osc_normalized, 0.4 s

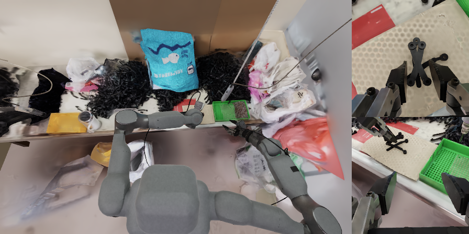R 457 -335 154, 64 50 -59, 61 -79 0, 59. L 565 -164 61, 47 -18 -86, -35 -94 0, 27. Camera 34 -12 1203, 40 0 -92, 4 -100 2

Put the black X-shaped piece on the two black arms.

[0.000, 0.000, 0.000, 0.000, 0.000, 0.000, -0.19, -0.001, -0.001, -0.087, -0.002, 0.009, -0.019, 0.22]
